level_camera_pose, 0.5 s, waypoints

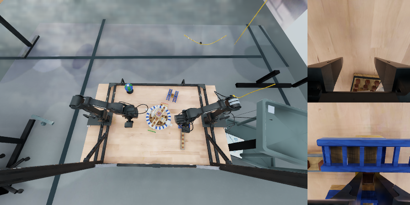R 260 987 252, 2 100 0, 12 0 99, 13. L -178 970 288, 26 97 0, 3 -1 100, 55. Camera 1046, 0 91 41, 100 0 0
R565747313502600500512500599013 L456743322526597500503499600055

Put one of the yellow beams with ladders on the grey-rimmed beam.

R565749313503600500512500599000 L455743322526597500503499600055
